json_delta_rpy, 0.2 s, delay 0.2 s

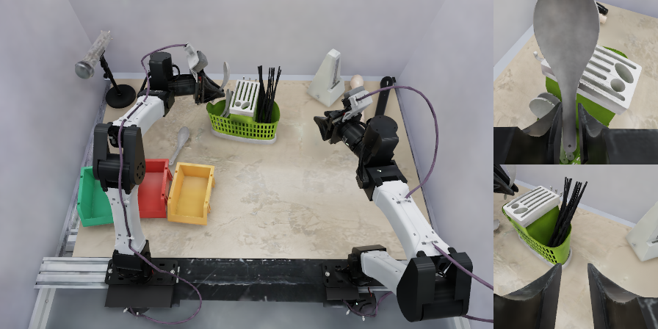R 368 -193 279, 86 50 -10, 51 -86 -1, 30. L 520 96 200, 30 -94 -17, -94 -32 10, 14. Camera -152 11 975, 47 0 -88, 1 -100 0

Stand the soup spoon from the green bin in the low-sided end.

{"right": {"grip": 0.36}, "left": {"position": {"x": -1.0, "y": 0.1, "z": -9.3}, "grip": 0.00}}
